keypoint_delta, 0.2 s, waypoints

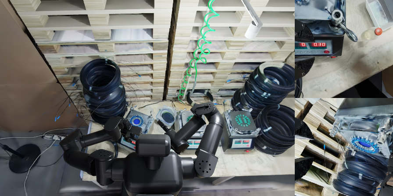R 94 1131 565, -48 31 82, -50 -87 3, 35. L -119 1250 494, 19 98 -9, -42 -1 -91, 29. Camera 1518, 0 82 57, 100 0 0

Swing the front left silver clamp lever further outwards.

R500500500502504500498496501 L465500516499500497502500506
